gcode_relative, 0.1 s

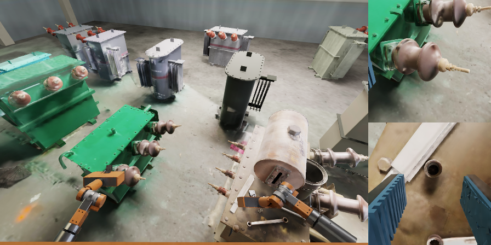R 388 -336 81, 34 0 -94, -2 -100 -1, 40. L 522 387 163, 73 0 -69, 1 -100 0, 88. Base. Camera 59 1 969, 73 0 -68, 0 -100 0

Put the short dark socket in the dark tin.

T1 G91 G1 X0.7 Y-2.2 Z-3.0 A-0.1 B0.1 C-0.3 S39.7
